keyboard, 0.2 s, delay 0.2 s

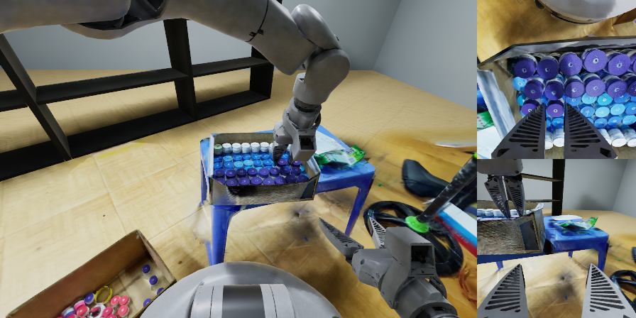R 290 436 299, 2 37 93, 100 -4 0, 118. L 150 384 490, -1 94 34, -100 0 -2, 34. Base. Camera 970, 1 61 79, 100 -2 0

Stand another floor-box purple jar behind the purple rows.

L> a1 r14 s2
